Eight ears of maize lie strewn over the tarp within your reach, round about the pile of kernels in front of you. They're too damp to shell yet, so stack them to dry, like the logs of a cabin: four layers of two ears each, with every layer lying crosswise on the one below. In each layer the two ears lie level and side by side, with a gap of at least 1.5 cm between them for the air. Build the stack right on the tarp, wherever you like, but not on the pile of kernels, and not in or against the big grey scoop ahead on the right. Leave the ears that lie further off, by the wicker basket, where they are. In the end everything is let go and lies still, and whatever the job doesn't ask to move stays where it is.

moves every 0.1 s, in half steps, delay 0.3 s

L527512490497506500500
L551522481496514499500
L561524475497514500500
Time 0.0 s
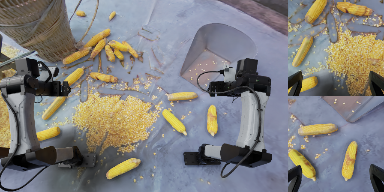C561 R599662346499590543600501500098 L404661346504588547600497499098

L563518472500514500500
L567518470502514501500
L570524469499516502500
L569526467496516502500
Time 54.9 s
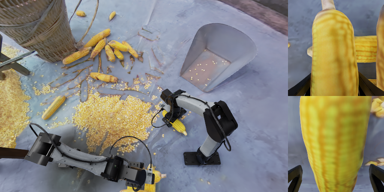C561 R555728330513598486575499566097 L506717255548587493488499401057

L497514500
L498512499
L500506500
hold
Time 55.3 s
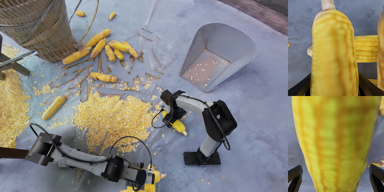C561 R555729330514598486575499566097 L506718256548588494488499401057

R499498502501498498460 L500502500500500500516
R499498502501498498460 L500502500500500500516
R499498502500500500460 L500502500500500500514
R497498500500500500460 L497504500
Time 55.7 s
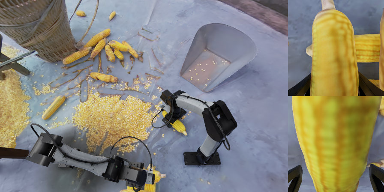C561 R555729330514598486575499566087 L506719256547588494488500401058

R496498502502500501460 L497504500
R496498502502500501460 L497504500
R497498500500500500460 L497504500
L497478500
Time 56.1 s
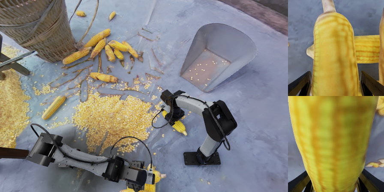C561 R555729330515598486575498566057 L506718256547588494488500401072

R498498503 L496452499
R498496503 L500418503
R498494503 L515386503497498490500
R496494505 L518390506495498486500
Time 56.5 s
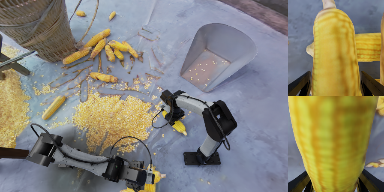C561 R555729330515598486575498566057 L504719256544590495488500401072

R496490505 L508414533496492489505
R496486505 L490440557496490495505
R496484505 L483450574497488498500
R496478505 L483456574498490496512
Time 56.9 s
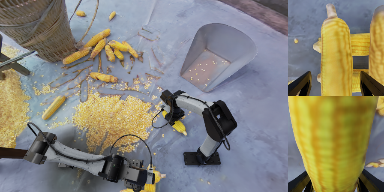C561 R555729330514598486575498566057 L504707257543590496489500401074

R496472505 L480464575498490496512
R495468506 L477474575497492498506
R495460506 L469482576497492500510
R495452506505500504490 L463490574498492503510
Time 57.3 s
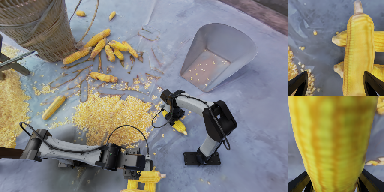C561 R555728330515598485575498566057 L501704269541591500499501400085

R494446508506500505490 L459496572496492505505
R491438508508502506490 L457500572495492506500
R491432508510504507490 L455502571495494506500
R491432506510506507490 L453500570496494505500
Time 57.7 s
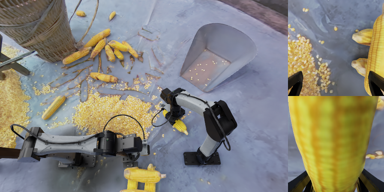C561 R556724330517597483575499566057 L496702285539592504510501400097

R489434502508508506490 L451500566496494505500
R485440497508510506490 L450500565496494505500
R483442493508510506490 L450500565496492505500
R479448485508512506490 L448500564496492505500
